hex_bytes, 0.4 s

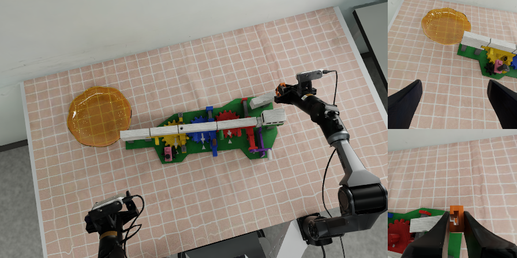R 315 1007 413, -28 73 62, 95 13 27, 17. L -233 929 27, -16 71 69, 94 -11 33, 89. Camera 1180, 0 97 26, 100 0 0

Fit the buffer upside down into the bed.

7737E789D7FB82C713FFF8008008008008008001CB
